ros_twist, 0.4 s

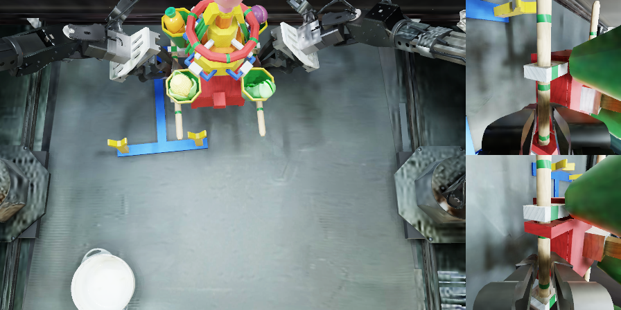R 247 -70 110, -9 81 -58, -4 58 82, 11. L 234 94 120, 8 -77 -64, 6 -63 77, 10. Camera -151 -21 908, 26 0 -97, 0 -100 0

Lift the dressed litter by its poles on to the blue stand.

right_twist: {linear: {x: -0.005, y: 0.075, z: 0.001}, angular: {x: -0.01, y: 0.01, z: 0.01}}
right_gripper: {position: 0.000}
left_twist: {linear: {x: -0.007, y: 0.077, z: -0.008}, angular: {x: 0.00, y: 0.00, z: 0.03}}
left_gripper: {position: 0.000}
